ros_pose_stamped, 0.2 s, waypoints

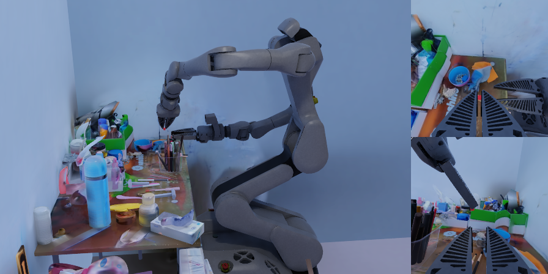R 476 -201 104, 100 8 0, 8 -99 11, 29. L 524 -172 161, 12 -61 -78, -99 -14 -5, 8. Camera 556 1842 838, -10 -93 -34, -99 11 0
right_pose: {position: {x: 0.4763, y: -0.2006, z: 0.1035}, orientation: {x: 0.705, y: 0.068, z: 0.706, w: 0.012}}
right_gripper: {position: 0.0290}
left_pose: {position: {x: 0.5242, y: -0.1720, z: 0.1612}, orientation: {x: 0.706, y: -0.626, z: 0.265, w: 0.200}}
left_gripper: {position: 0.0075}

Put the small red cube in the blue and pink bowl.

right_pose: {position: {x: 0.4767, y: -0.2005, z: 0.1035}, orientation: {x: 0.710, y: 0.072, z: 0.700, w: 0.011}}
right_gripper: {position: 0.0299}
left_pose: {position: {x: 0.5198, y: -0.1840, z: 0.1462}, orientation: {x: 0.704, y: -0.629, z: 0.262, w: 0.203}}
left_gripper: {position: 0.0000}
